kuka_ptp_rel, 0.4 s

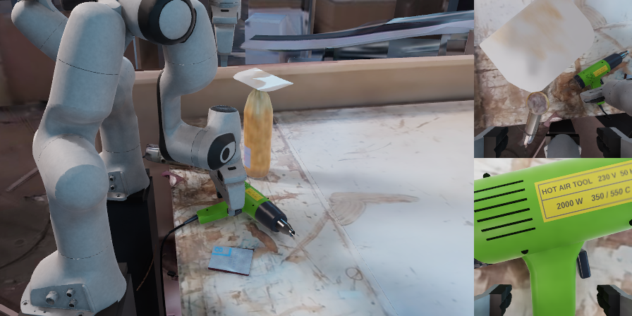R joints 27 20 12 -149 -22 168 87, 305 63 48, 0 0 -100, 30 -95 0, 78. L joints 2 -45 3 -149 3 103 49, 311 266 404, -3 3 -100, -2 -100 -3, 78. Camera 283 -1026 781, 4 88 -48, 100 -5 0

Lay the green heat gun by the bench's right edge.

R: PTP_REL {A1 0.94, A2 1.21, A3 -1.14, A4 0.36, A5 -0.59, A6 0.92, A7 0.44}
